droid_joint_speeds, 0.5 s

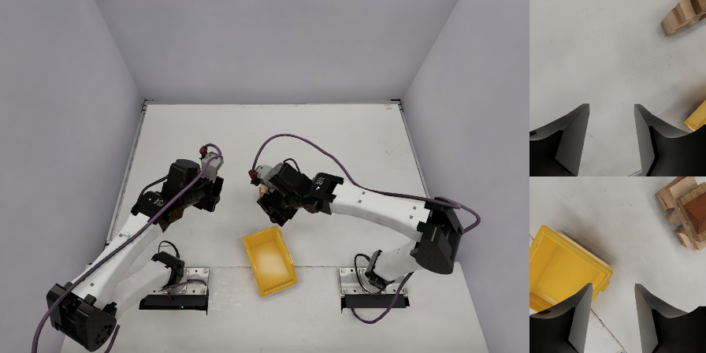R joints 58 84 65 -39 -1 9, 167 -10 148, 24 46 -85, 82 -57 -8, 45. L joints -26 50 43 -37 2 5, 223 196 167, 62 -32 -71, -46 -89 0, 50. Camera -169 29 963, 50 0 -87, 0 -100 0

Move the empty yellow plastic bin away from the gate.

[0.44, 0.05, 0.07, -0.41, 0.41, 1.01, 0.51, 0.00, 0.00, 0.00, 0.00, 0.00, 0.00, 0.46]
